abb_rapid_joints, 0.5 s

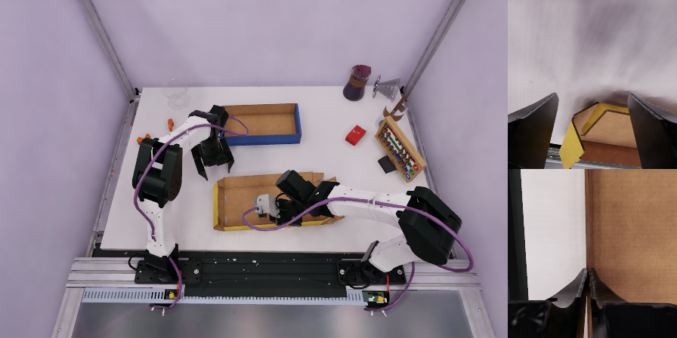R joints 54 83 44 -23 -19 -35, 143 -39 43, -4 56 -83, 100 7 0, 3. L joints -19 116 87 -60 -3 -41, 333 179 34, 4 5 -100, 37 -93 -3, 75. Camera -179 25 966, 49 2 -87, 1 -100 -2
T_ROB_R: MoveAbsJ [54.4,82.9,43.8,-23.2,-19.0,-34.7], vmax, fine, tool0;
T_ROB_R: g_MoveTo 2.6;
T_ROB_L: MoveAbsJ [-19.3,116.2,87.3,-60.3,-3.5,-40.9], vmax, fine, tool0;
T_ROB_L: g_MoveTo 74.6;

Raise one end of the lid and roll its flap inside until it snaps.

T_ROB_R: MoveAbsJ [53.7,84.7,43.8,-19.7,-16.2,-32.9], vmax, fine, tool0;
T_ROB_R: g_MoveTo 0.0;
T_ROB_L: MoveAbsJ [-22.3,110.8,79.7,-59.7,-5.5,-45.1], vmax, fine, tool0;
T_ROB_L: g_MoveTo 74.9;
